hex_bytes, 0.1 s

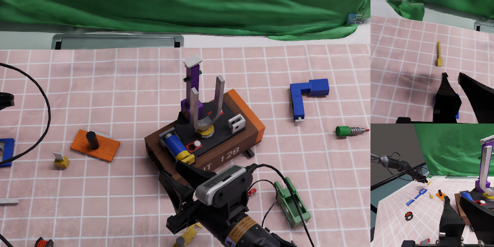R -19 706 310, -69 13 71, 71 32 63, 31. L -390 797 495, -6 84 54, 99 -3 15, 28. Camera 861, 0 87 49, 100 0 0

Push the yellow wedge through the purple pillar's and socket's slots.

800800800800800800AEB7FD7DB8098197FF7E4B7A
